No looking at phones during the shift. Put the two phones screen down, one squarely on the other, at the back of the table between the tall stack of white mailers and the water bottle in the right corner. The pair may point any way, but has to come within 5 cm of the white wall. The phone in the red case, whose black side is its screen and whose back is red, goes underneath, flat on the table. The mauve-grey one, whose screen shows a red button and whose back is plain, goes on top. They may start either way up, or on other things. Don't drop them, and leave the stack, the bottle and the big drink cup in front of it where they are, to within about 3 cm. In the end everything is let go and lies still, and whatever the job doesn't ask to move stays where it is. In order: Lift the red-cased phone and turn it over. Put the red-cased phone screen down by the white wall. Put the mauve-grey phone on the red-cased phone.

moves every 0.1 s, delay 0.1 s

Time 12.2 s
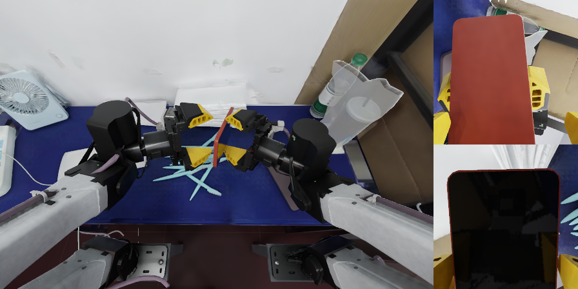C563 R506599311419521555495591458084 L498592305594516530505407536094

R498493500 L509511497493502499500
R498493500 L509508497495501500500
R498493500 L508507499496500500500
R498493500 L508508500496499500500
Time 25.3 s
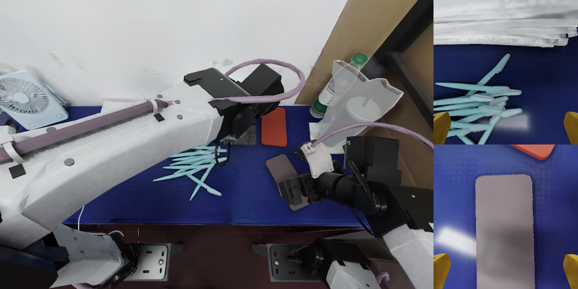C563 R554620288483589543594501535094 L500603313495590544600506500093

R499498503 L475473484501502494500
R499498503 L476474483501503494500
R499498503 L472476481499503495500
R499498503 L466475478499503496500
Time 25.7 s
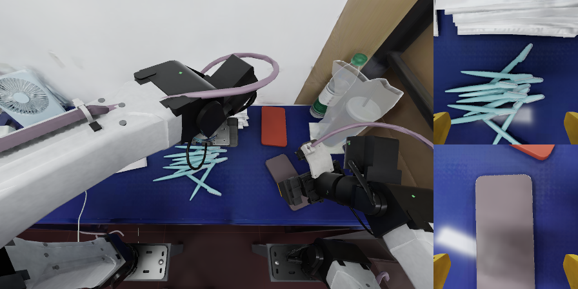C563 R554620288483589543594501535094 L489598308494591540600506500093

R499498503 L476477483501503495500
R499499502 L477478483501503494500
L474480482500503495500
L472480481500503495500
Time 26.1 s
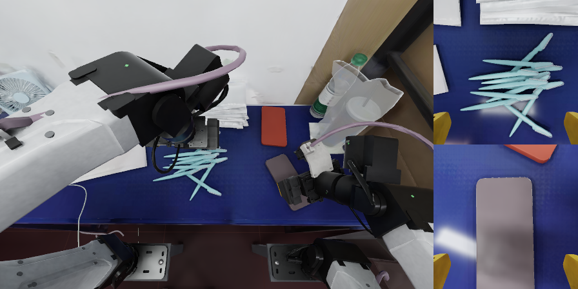C563 R554620288483588544593500536094 L478594304494593536600506501093

L477479483501504495500
L487484487502504495500
L490487489502504496500
L491488489502504496500
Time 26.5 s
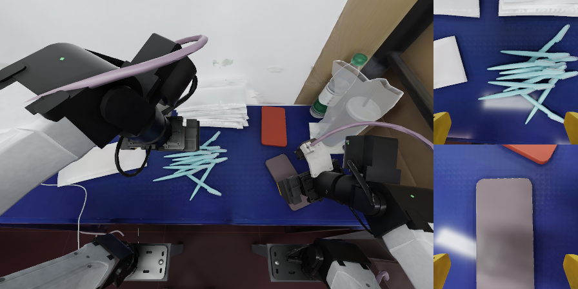C563 R554620288483588544593500536094 L471590301496594535600505500093

L490488488502503496500
L492488489503503495500
L494489490503503495500
L495489490503503496500
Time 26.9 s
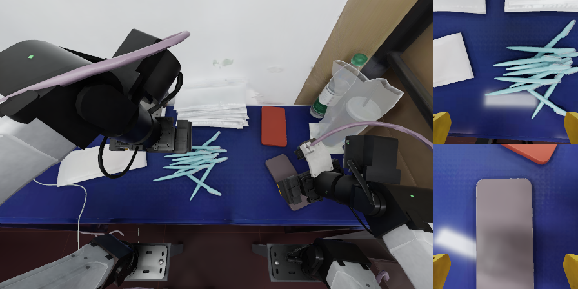C563 R554620288483588544593500536094 L467589300496594534600504499093

L495490490502503496500
L495489490503502496500
L496489492503502496500
L500489493504502496500
